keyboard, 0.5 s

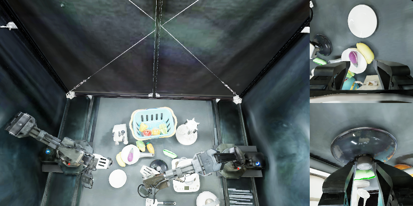R 53 1208 154, 26 89 38, -84 2 54, 25. L -220 1098 175, 40 92 0, -89 38 27, 44. Camera 1241, 2 90 44, 100 -3 0

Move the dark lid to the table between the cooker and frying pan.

R> f4 x25
